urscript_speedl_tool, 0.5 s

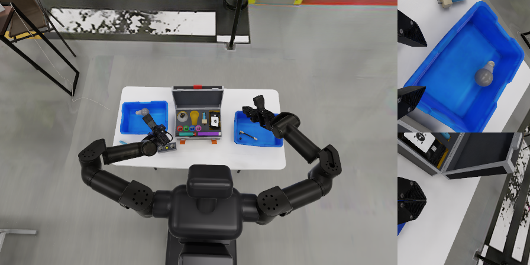R 279 1130 530, -34 71 62, 88 0 48, 0. L -276 1173 403, -34 85 41, 77 0 64, 61. Camera 1330, 0 95 32, 100 0 0

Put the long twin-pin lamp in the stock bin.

speedl(in_tool([0.000, 0.000, 0.000, 0.00, 0.00, 0.00]), a=5) # right
rq_move(255) # right
speedl(in_tool([0.030, -0.116, 0.051, 0.13, -0.01, -0.19]), a=5) # left
rq_move(104) # left
